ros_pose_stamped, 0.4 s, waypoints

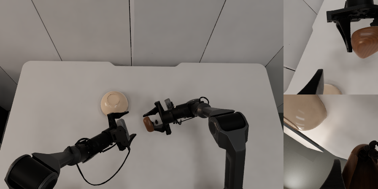R 337 -42 87, -6 87 -50, -76 -36 -54, 59. L 303 43 160, 57 -67 -48, -80 -30 -53, 93. Camera 24 14 1043, 42 -3 -91, -2 -100 2
right_pose: {position: {x: 0.3370, y: -0.0416, z: 0.0874}, orientation: {x: -0.790, y: 0.352, z: 0.235, w: 0.444}}
right_gripper: {position: 0.0593}
left_pose: {position: {x: 0.3029, y: 0.0430, z: 0.1602}, orientation: {x: 0.625, y: -0.591, z: 0.507, w: 0.058}}
left_gripper: {position: 0.0934}

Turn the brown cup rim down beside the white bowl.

right_pose: {position: {x: 0.3327, y: -0.0400, z: 0.0911}, orientation: {x: -0.763, y: 0.385, z: 0.269, w: 0.445}}
right_gripper: {position: 0.0183}
left_pose: {position: {x: 0.2869, y: 0.0234, z: 0.1568}, orientation: {x: 0.621, y: -0.591, z: 0.506, w: 0.098}}
left_gripper: {position: 0.0937}
